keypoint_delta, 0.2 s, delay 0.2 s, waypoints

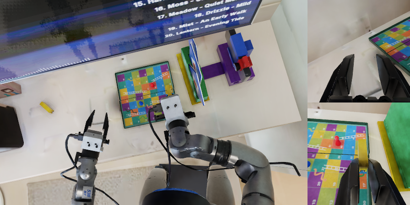R -42 806 164, -19 51 84, 97 -4 24, 12. L -252 788 114, 15 16 98, 93 31 -19, 32. Camera 850, -11 98 18, 99 12 0

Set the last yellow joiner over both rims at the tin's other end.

R511509517513496506491497499 L485497506396526510386542459
